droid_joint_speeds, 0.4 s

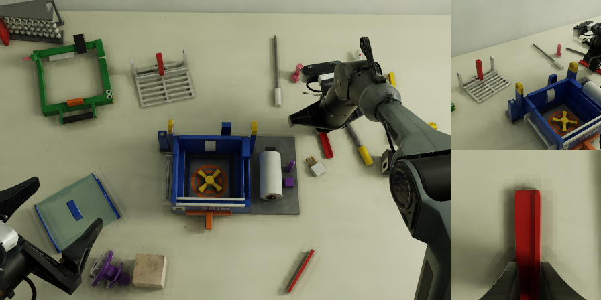R joints 11 127 -88 0 49 -2, 443 -226 16, 12 2 -99, 20 -98 1, 14. L joints -24 23 -23 -22 25 23, 179 190 275, 82 -49 -31, -51 -86 -1, 99. Camera 3 2 849, 42 -3 -91, 0 -100 4

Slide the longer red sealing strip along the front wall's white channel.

[0.00, -0.10, -0.11, 0.00, 0.22, 0.00, 1.00, 0.00, 0.00, 0.00, 0.00, 0.00, 0.00, 0.00]
